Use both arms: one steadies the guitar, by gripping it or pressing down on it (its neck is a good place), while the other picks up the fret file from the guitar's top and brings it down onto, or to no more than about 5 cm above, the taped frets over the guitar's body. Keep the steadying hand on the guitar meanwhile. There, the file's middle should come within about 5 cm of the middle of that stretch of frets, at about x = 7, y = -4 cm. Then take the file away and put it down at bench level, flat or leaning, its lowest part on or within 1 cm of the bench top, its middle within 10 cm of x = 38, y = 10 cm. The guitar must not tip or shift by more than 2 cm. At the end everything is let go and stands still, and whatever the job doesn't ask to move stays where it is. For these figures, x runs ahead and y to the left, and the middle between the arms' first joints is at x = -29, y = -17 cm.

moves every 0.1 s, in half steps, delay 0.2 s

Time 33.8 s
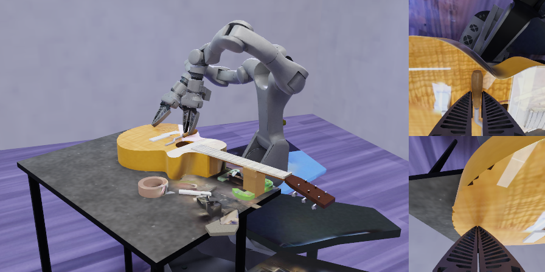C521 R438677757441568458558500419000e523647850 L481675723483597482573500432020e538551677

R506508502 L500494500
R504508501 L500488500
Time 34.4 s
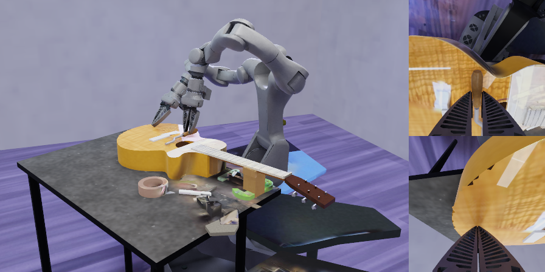C521 R438677757441568458558500419000e523647850 L482674722483597481573500432020e539549678

R504508501 L496486501
R506508502 L497490501
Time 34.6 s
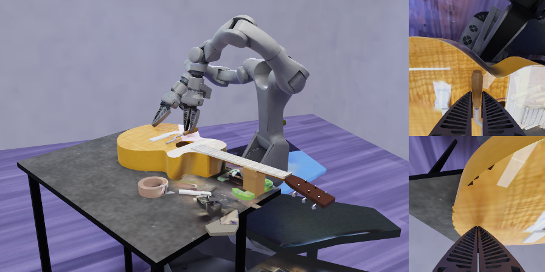C521 R438677757441568458558500419000e523647850 L481672722483597481573500432020e542547680

R506508502 L500490500e520482520
R504508501 L499492502e523482523
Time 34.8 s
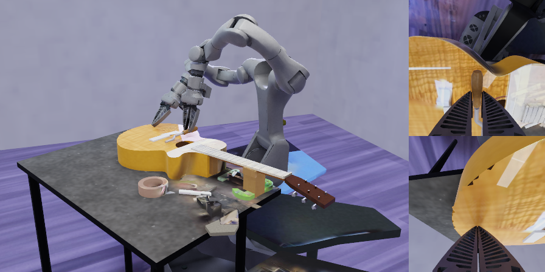C521 R438677757441568458558500419000e523647850 L481671722483597481573500432020e543546681

R504508501 L493488502
R506508502 L496490501
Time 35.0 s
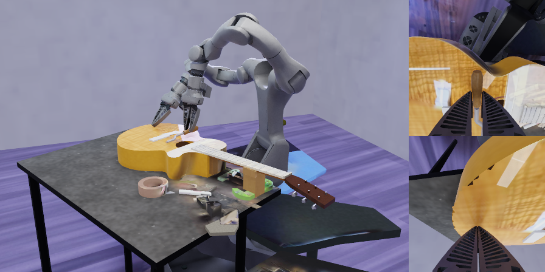C521 R438677757441568458558500419000e523647850 L482671722484597481574499432020e544545682

R506508502 L497492501
R504508501 L497492501e515488516
